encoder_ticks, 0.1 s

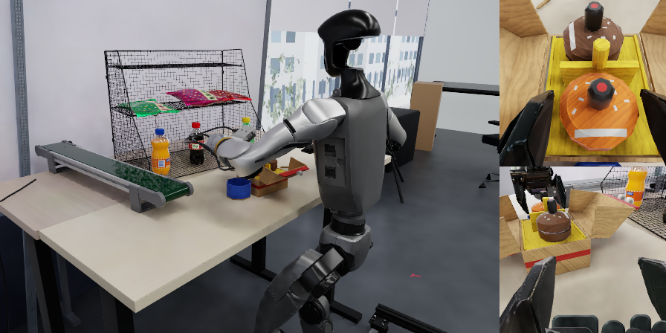R joints 10 -49 -3 5 47 -17 68, 233 -175 97, 51 86 -10, 86 -51 0, 60. L joints -44 50 -40 6 -33 10 -69, 264 32 85, -12 -85 -51, -99 15 -2, 59. Camera -401 902 443, 59 -75 -32, -78 -62 1
2165,1487,2011,2105,2587,1849,2826,60,1545,2614,1594,2112,1677,2165,1261,59

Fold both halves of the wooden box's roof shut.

2165,1487,2011,2105,2587,1849,2826,60,1502,2660,1624,2037,1619,2260,1258,60
